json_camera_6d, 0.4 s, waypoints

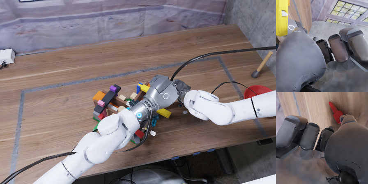R 195 32 1003, 45 16 88, 61 67 -43, 29, tips -32 -138 247, -31 -178 250, -8 -135 151, 11 -139 143, 32 -146 135. L 113 -23 804, 15 -36 92, 73 -59 -35, 25, tips -21 150 239, -20 182 240, 0 141 147, 18 144 139, 35 150 128. Camera 883, 0 -56 -83
{"right": {"position": [0.195, 0.032, 1.003], "rotation": [0.656, -0.727, -0.201, 0.606, 0.667, -0.434], "gripper": 0.029, "thumb": [-0.032, -0.138, 0.247], "index": [-0.031, -0.178, 0.250], "middle": [-0.008, -0.135, 0.151], "ring": [0.011, -0.139, 0.143], "little": [0.032, -0.146, 0.135]}, "left": {"position": [0.113, -0.023, 0.804], "rotation": [-0.672, -0.720, -0.173, 0.725, -0.592, -0.353], "gripper": 0.025, "thumb": [-0.021, 0.150, 0.239], "index": [-0.020, 0.182, 0.240], "middle": [0.000, 0.141, 0.147], "ring": [0.018, 0.144, 0.139], "little": [0.035, 0.150, 0.128]}}

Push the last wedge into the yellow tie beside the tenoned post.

{"right": {"position": [0.203, 0.044, 1.027], "rotation": [0.654, -0.730, -0.199, 0.605, 0.662, -0.442], "gripper": 0.028, "thumb": [-0.032, -0.138, 0.247], "index": [-0.031, -0.178, 0.250], "middle": [-0.008, -0.135, 0.151], "ring": [0.011, -0.139, 0.143], "little": [0.032, -0.146, 0.135]}, "left": {"position": [0.114, -0.022, 0.804], "rotation": [-0.673, -0.720, -0.172, 0.724, -0.592, -0.353], "gripper": 0.024, "thumb": [-0.021, 0.150, 0.239], "index": [-0.020, 0.183, 0.240], "middle": [0.000, 0.141, 0.147], "ring": [0.018, 0.145, 0.138], "little": [0.035, 0.150, 0.128]}}
